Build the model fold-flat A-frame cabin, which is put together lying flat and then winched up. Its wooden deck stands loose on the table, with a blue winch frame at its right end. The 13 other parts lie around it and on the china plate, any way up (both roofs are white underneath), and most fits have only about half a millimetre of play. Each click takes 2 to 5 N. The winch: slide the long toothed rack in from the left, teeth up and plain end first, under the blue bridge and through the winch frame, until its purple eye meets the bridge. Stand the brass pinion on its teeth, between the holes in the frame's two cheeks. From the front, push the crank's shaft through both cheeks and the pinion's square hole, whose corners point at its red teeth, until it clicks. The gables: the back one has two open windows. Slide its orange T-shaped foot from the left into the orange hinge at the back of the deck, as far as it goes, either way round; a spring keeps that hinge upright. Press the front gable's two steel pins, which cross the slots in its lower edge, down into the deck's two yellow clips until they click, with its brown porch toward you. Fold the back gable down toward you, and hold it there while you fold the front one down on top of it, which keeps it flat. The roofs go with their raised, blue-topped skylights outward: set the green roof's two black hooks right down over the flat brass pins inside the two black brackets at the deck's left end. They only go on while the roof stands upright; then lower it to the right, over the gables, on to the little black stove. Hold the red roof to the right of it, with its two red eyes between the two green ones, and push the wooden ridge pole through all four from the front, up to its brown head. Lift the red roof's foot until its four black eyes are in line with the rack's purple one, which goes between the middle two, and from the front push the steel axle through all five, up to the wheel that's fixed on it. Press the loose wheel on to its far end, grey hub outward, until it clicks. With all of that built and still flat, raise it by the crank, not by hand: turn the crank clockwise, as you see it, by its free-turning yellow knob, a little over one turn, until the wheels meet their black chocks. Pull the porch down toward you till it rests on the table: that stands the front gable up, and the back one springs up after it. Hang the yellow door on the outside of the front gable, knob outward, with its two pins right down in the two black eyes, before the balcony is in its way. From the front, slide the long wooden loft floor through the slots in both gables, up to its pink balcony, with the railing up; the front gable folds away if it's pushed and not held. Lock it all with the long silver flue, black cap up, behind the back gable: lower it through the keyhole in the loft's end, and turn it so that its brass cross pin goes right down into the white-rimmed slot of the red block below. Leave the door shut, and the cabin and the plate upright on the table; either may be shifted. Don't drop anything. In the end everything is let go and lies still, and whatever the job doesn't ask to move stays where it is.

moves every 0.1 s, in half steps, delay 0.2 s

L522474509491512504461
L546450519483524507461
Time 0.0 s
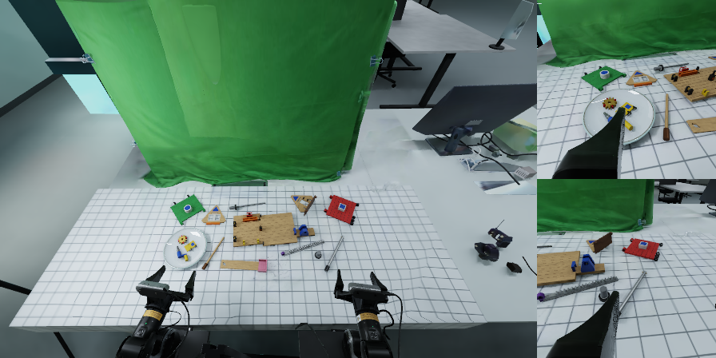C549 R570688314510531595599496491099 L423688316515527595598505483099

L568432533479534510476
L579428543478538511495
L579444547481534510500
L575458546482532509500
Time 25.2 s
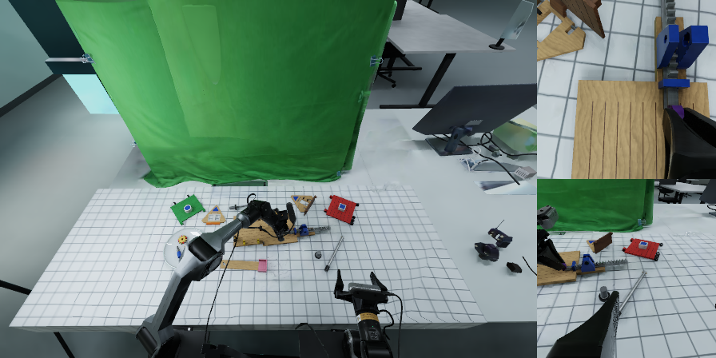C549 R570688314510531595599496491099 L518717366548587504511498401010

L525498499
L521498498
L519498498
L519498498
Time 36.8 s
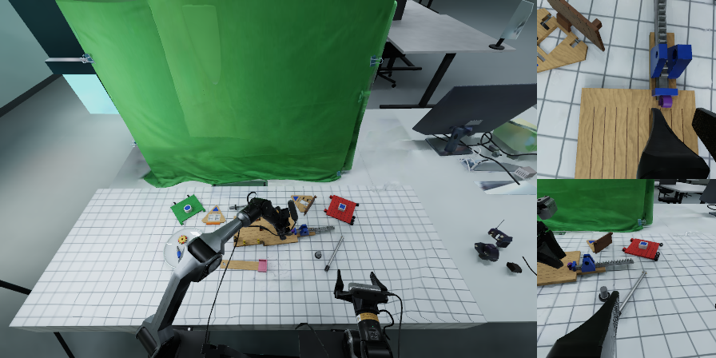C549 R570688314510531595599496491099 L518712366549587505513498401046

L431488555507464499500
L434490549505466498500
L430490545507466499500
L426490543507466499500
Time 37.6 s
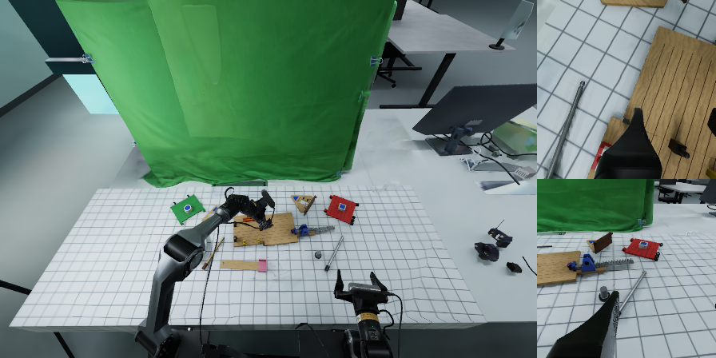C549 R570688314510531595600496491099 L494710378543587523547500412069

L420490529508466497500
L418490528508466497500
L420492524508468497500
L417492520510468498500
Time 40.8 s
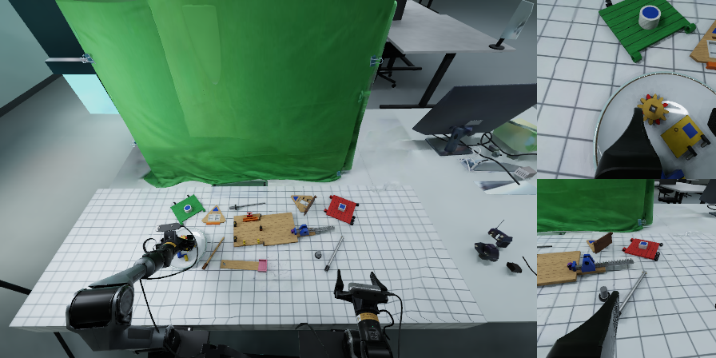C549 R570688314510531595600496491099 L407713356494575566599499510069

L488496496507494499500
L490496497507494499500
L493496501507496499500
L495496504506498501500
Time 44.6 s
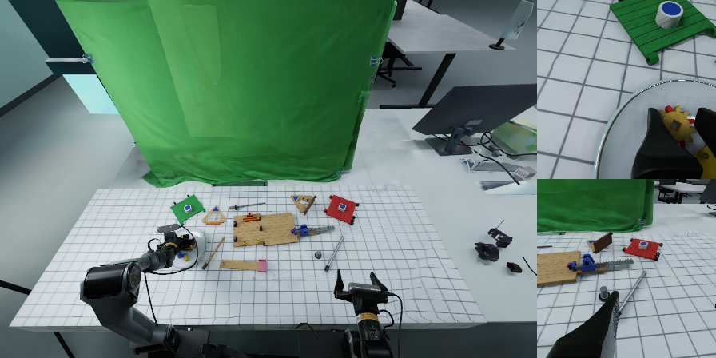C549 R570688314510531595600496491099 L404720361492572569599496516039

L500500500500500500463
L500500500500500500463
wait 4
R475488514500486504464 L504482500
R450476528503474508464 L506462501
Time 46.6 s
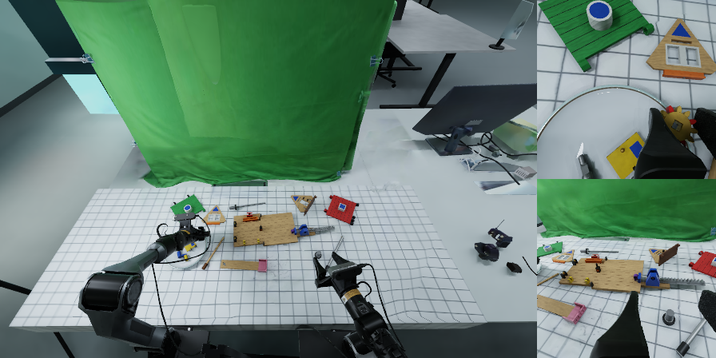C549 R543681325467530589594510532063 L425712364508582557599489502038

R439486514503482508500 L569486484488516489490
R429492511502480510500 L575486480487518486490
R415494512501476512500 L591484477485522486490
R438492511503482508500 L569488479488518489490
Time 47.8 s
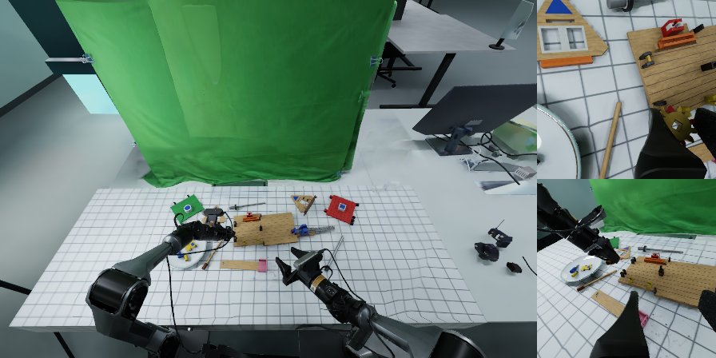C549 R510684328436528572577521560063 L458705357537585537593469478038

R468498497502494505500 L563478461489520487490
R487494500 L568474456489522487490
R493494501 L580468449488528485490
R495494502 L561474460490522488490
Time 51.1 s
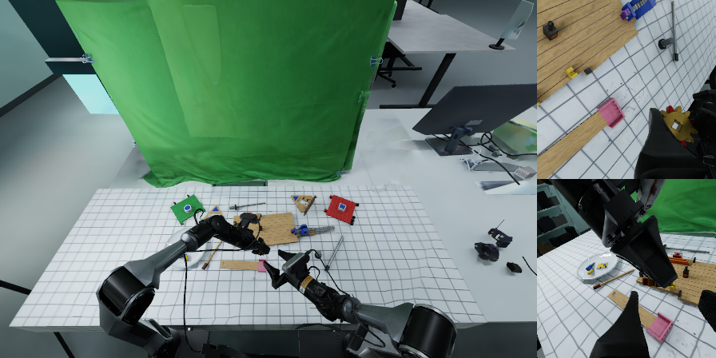C549 R500686326430526567571524566060 L494689334566575500565443450038

R480504517
R484504514
R486504513
R486504513
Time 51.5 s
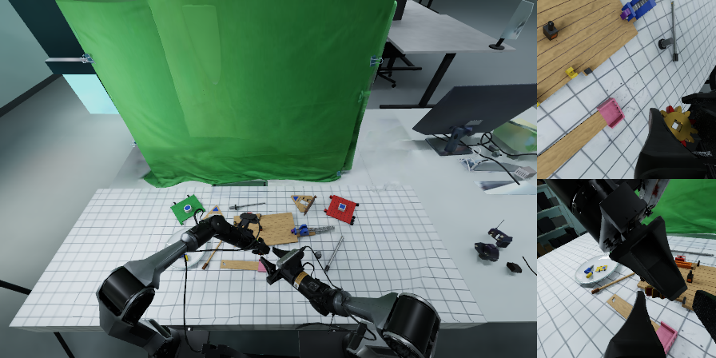C549 R496687330430525567571523566051 L494689334566575500565443450038

R491502509
R491504509
R490504511
R489504512
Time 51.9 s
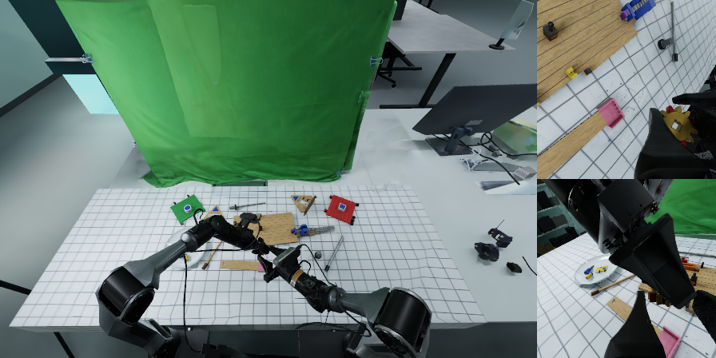C549 R494688331430525567571523567051 L494688334566575500565443450038

R494502508
R499500506
hold
hold
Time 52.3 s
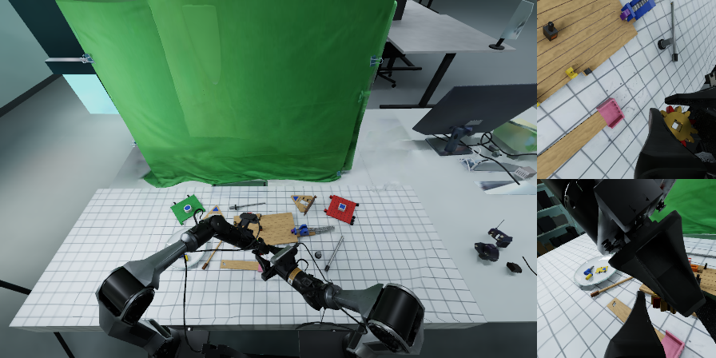C549 R492688333429525566571523567051 L494688334566575500565443450038

R503500504
R503500504
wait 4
R500502500500500500460
R501502498500500500460
R500500500500500500462
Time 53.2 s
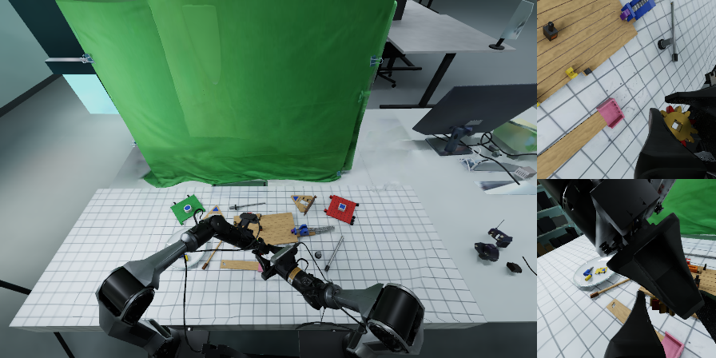C549 R492688333430525567571523567045 L494688334566575500565443450038

R501500498500500500462
R501500498500500500462
hold
hold
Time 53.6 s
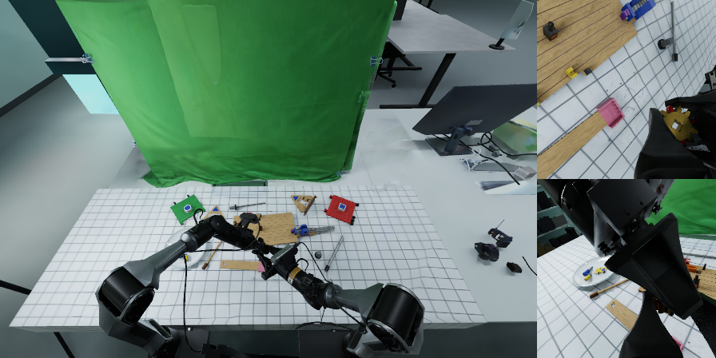C549 R492688333430525567571523566039 L494688334566575500565443450038

hold
hold
L500500500500500500514
L500500500500500500514
L500500500500500500511
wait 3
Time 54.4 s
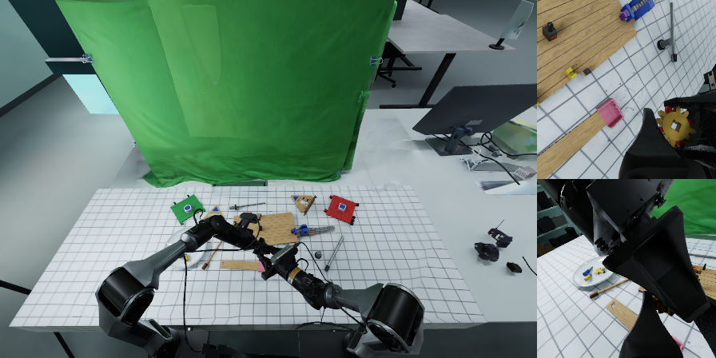C549 R493688333430525567571523566039 L494688334566575500565443450050

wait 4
L484486501
L470470502
L459460501
L453458503
L468474501
L480488499
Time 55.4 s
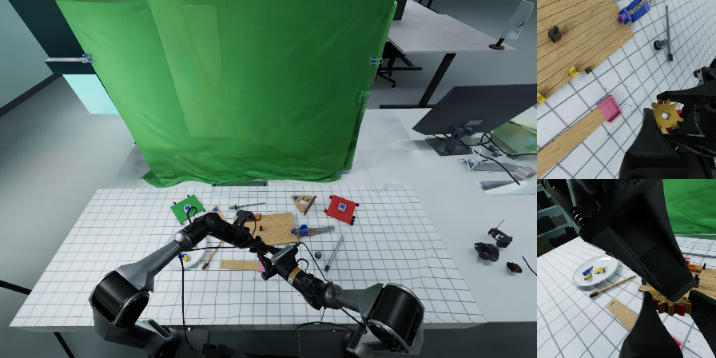C549 R493688333430525567571523566039 L491683334567574500564442450050

L489498499
L493502501
L493502501
L493502501
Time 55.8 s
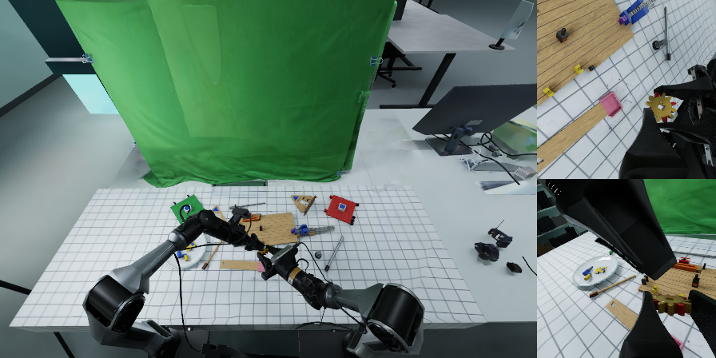C549 R493688333430525567571523566039 L488680334567575500564442450050

L495502502
L497502501
hold
hold
hold
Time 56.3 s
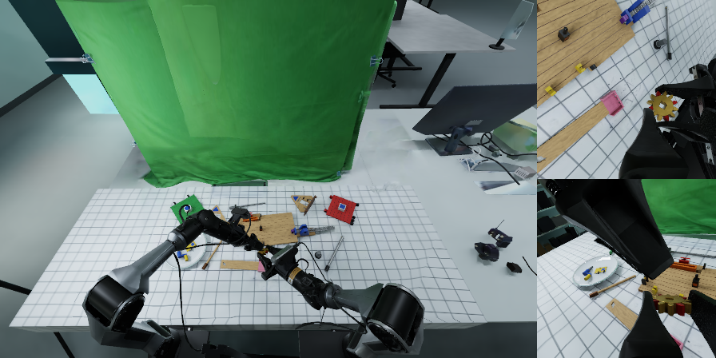C549 R493688333430525567571523566039 L488681334566575500565443450050

L470508507506494505500
L441516514511488513500
L420522520515484519500
L442518517512486515500
R501512521492504494490 L440518516513486514500
R503524542487508486490 L431520516514484516500
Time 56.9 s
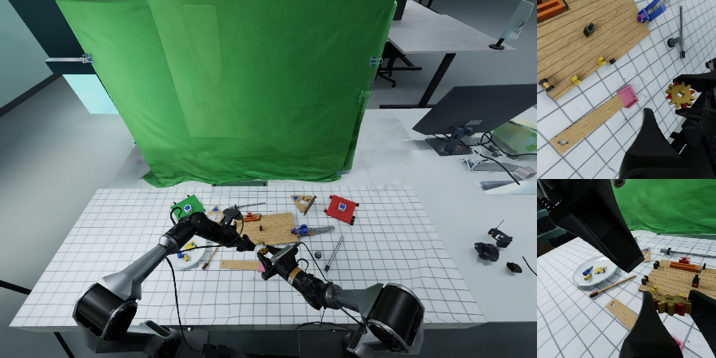C549 R493688333430525567571523566039 L479682335561579506571449450050

R504532558481510481490 L418522516518482518500
R502528544486508484490 L439518514513486514500
R506528541484506483490 L438516511515488514500
R512530547483508480490 L430518509516486517500
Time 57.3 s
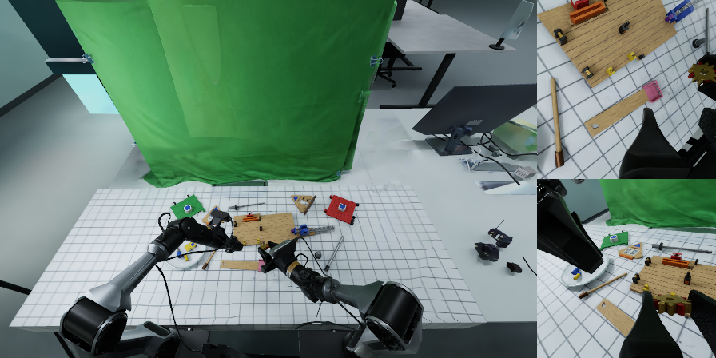C549 R493691339434533568575523561039 L467685337553583516578459453050

R516532556480510478490 L417520509517484520500
R511526539484508483490 L439516509512488515500
R517526538484508483490 L438514506514488516500
R523526543482508482490 L429516502515486519500
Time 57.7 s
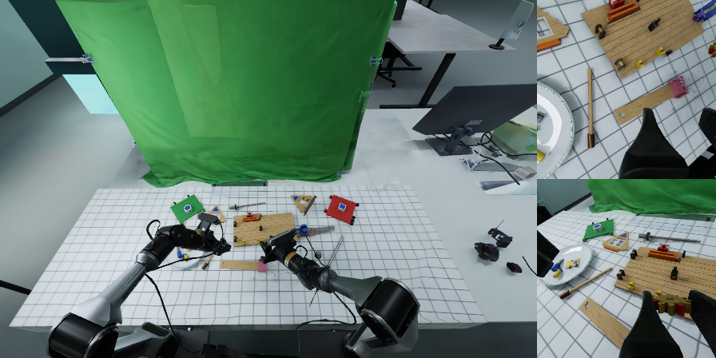C549 R495695346442545568580521555039 L456687337544586526585470456050

R532528552480512478490 L415518499519484521500
R524522537486508484490 L438514502514488516500
R527520534484508483490 L439514500514488516500
R534520538482510482490 L430514496515488519500
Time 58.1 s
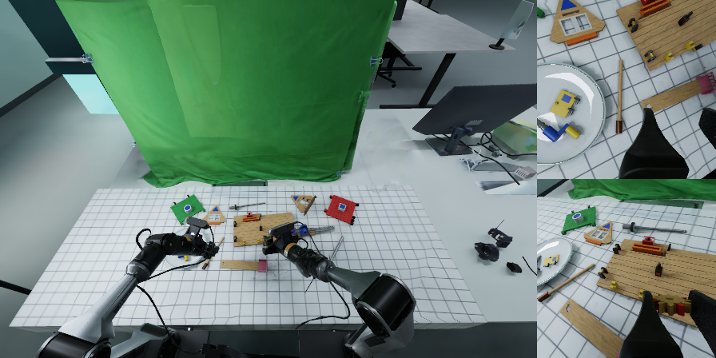C549 R499698352450556566585519549039 L444689336533588534590482460050

R544520545479512480490 L419516492518486523500
R557522547473514477490 L443512497512490515500
R569522549471516474490 L471506503509494509500
R554518535475512478490 L490502506505498503500
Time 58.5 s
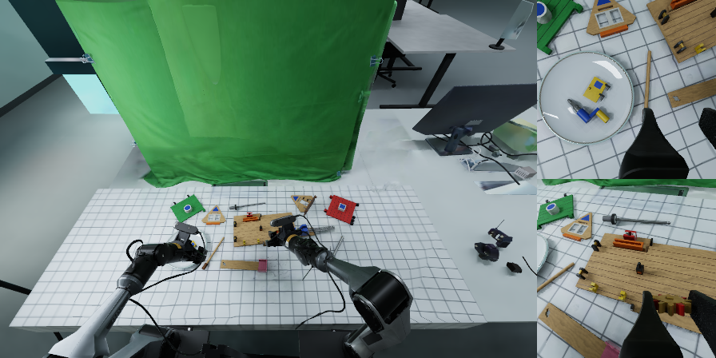C549 R505700358459566563590516541039 L433692334521588542593495465050

R560514528474514480490 L497500505
R570512530473516479490 L499502506
R561510525478514482490 L499502506
R569506520476514481490 L500502504
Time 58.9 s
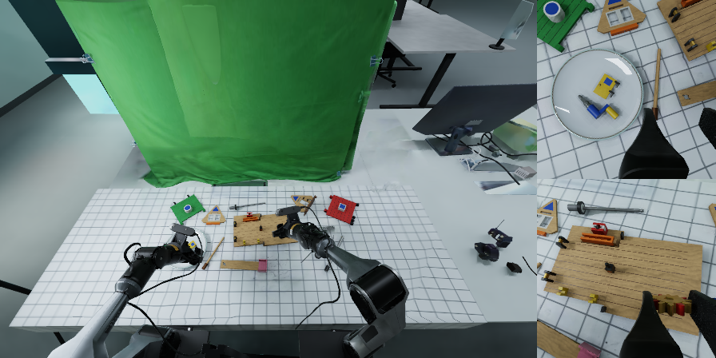C549 R514702364472578555594512532039 L431692334518588544594497466050

R570504516473514482490
R568502512475514483490
R561504509477514484490
R552506504481510485490
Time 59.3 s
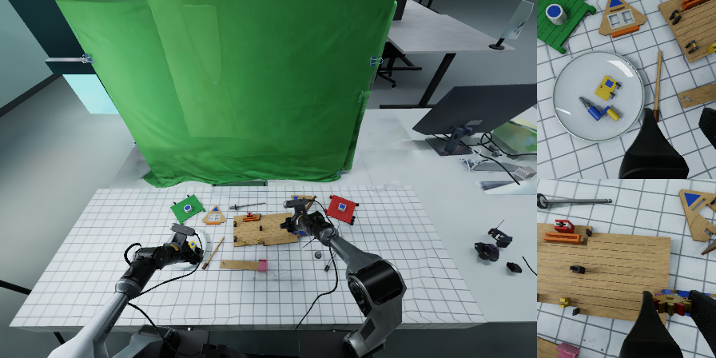C549 R524701368483587547597507522039 L431692335518587545594498467050

R548506502483510489490
R542506501485508490490
R532506503488506492490
R521510502492504494490
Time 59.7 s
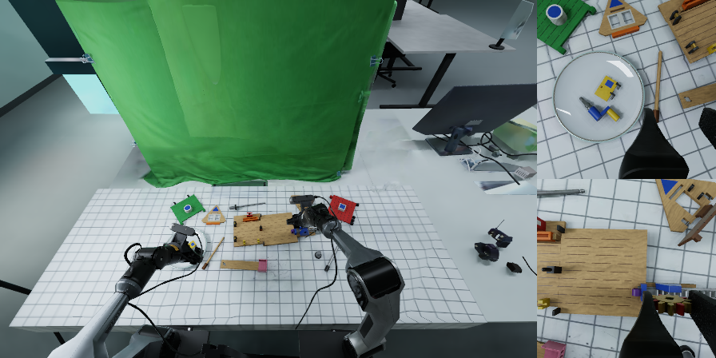C549 R532701369491591539599503515039 L431692335518587545594498466050

R517516502494502495490
R514520503496502495490
R514522503496502495490
R512522502496502495490
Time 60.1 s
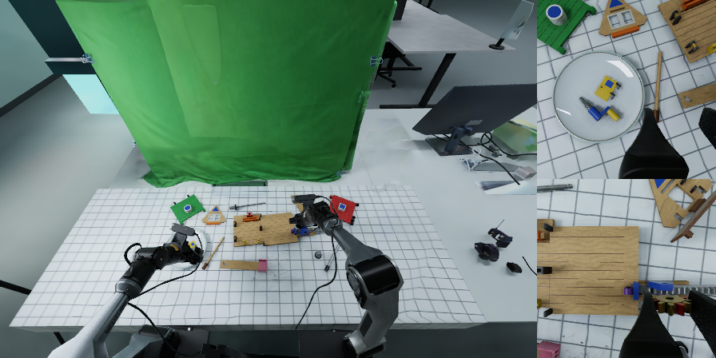C549 R534702369493593536599502513039 L431692335518587545594498466050

R511518501
R511514501
R511510501
R511508501
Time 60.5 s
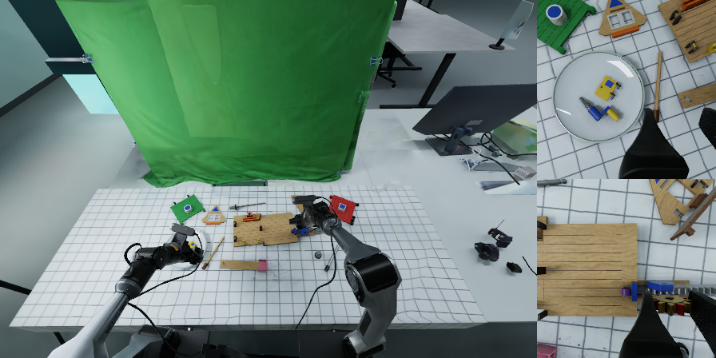C549 R535704369494593535599502513039 L431692335518587545594498466050

R511510501
R508508502
R504506500
hold
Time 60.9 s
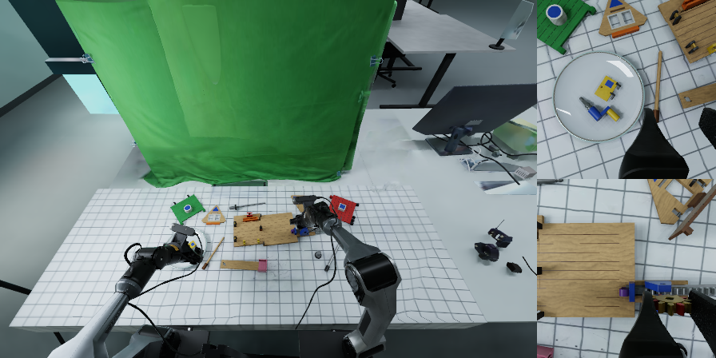C549 R535705369495594535599501512039 L431692335518587545594498466050

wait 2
R500502500
R503504499
R503506499
R503506499501502498490
R502504501
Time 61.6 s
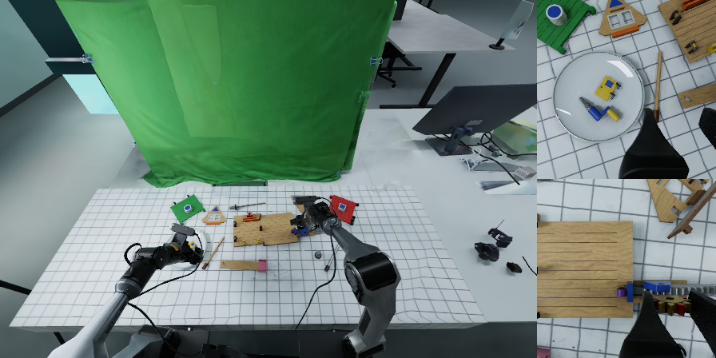C549 R536706369495594534599501512039 L431692335518587545594498466050

hold
hold
hold
R496500500
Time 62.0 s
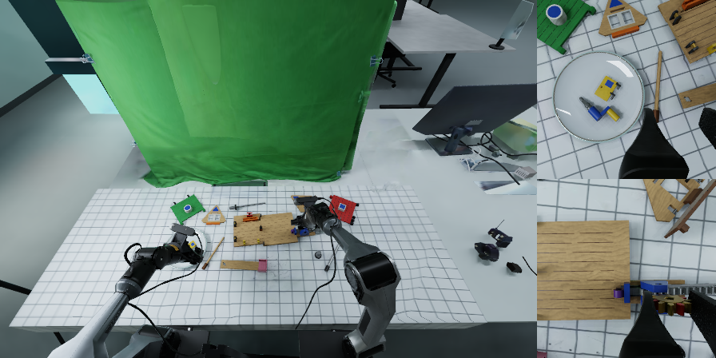C549 R537706369497594535599500511039 L431692335518587545594498466050

R496500500
hold
R495500497
R492500498500498500490
R495500497
R496500498
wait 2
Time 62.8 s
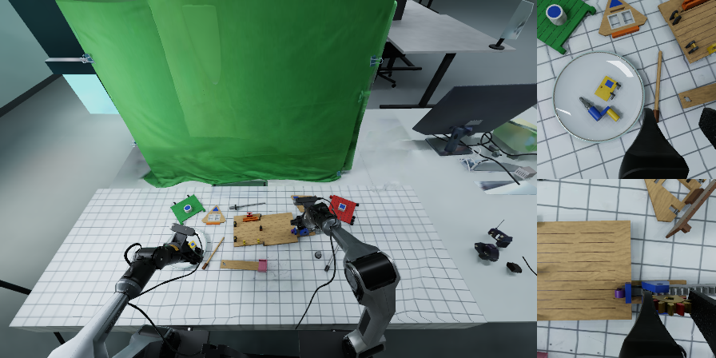C549 R536706369496594535599500511039 L431692335518587545594498466050

R498504499
R498508499
R500510500
R500512500
R502512501
R502512501
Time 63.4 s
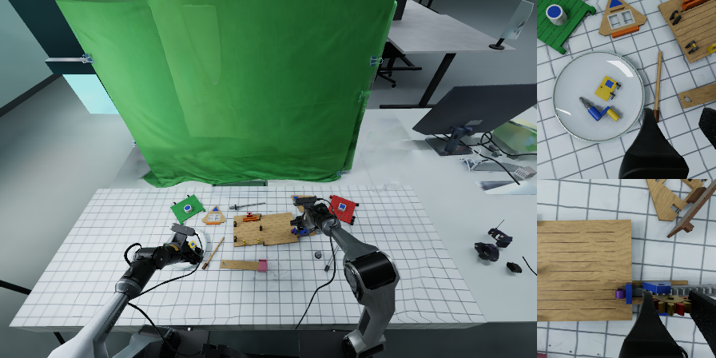C549 R536707369496594535599500511039 L431692335518587545594498466050

R503508499
R503504499
hold
hold
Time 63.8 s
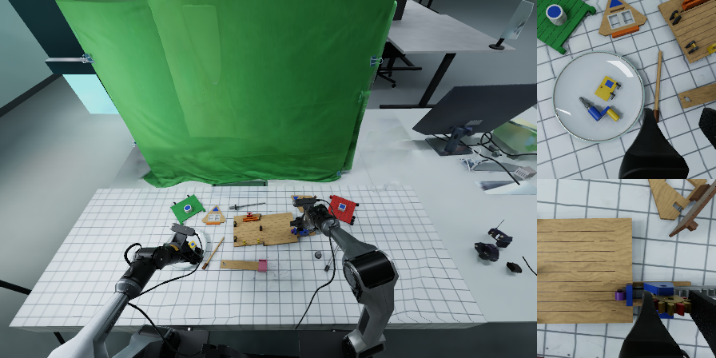C549 R536709369496594535599500511039 L431692335518587545594498466050

R501508498
R500514500
R500512500
R500514500
R501514498
